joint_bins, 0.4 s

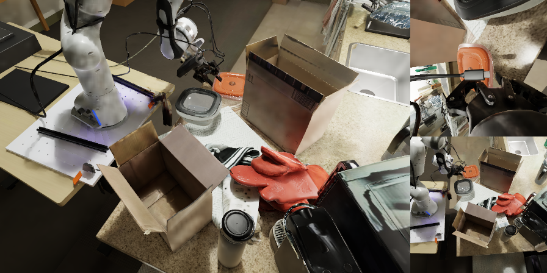R joints 43 30 19 -138 -114 132 69, 310 394 44, 71 8 -70, -69 -8 -72, 50. Camera 652 -551 845, -25 59 -77, 92 39 0

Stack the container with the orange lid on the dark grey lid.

127 128 128 128 128 128 128 149
